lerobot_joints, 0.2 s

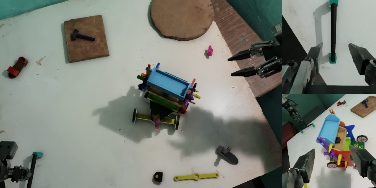R joints 55 47 -114 74 101 -2 -73, 507 -93 277, -14 89 -43, 93 -3 -38, 60. L joints 74 53 18 -121 -115 19 13, 194 498 111, 1 0 -100, -2 -100 0, 45. Camera 183 140 922, 33 2 -94, 6 -100 0
{"right_j1.pos": 54.9, "right_j2.pos": 46.9, "right_j3.pos": -113.8, "right_j4.pos": 74.0, "right_j5.pos": 101.1, "right_j6.pos": -1.5, "right_j7.pos": -72.7, "right_grip.pos": 68, "left_j1.pos": 73.6, "left_j2.pos": 53.1, "left_j3.pos": 17.7, "left_j4.pos": -120.7, "left_j5.pos": -115.2, "left_j6.pos": 19.1, "left_j7.pos": 13.1, "left_grip.pos": 51}

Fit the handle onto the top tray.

{"right_j1.pos": 54.9, "right_j2.pos": 46.9, "right_j3.pos": -113.8, "right_j4.pos": 74.0, "right_j5.pos": 101.1, "right_j6.pos": -1.5, "right_j7.pos": -72.7, "right_grip.pos": 68, "left_j1.pos": 74.2, "left_j2.pos": 52.6, "left_j3.pos": 17.9, "left_j4.pos": -120.4, "left_j5.pos": -115.9, "left_j6.pos": 19.2, "left_j7.pos": 12.4, "left_grip.pos": 50}
